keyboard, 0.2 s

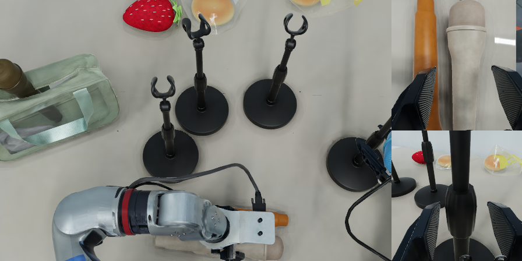R 316 783 314, -51 11 85, 86 3 51, 47. L 78 832 141, 46 89 -3, -5 -1 -100, 54. Camera 903, 0 92 38, 100 0 0

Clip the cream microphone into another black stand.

R> f1 z7 L> x1
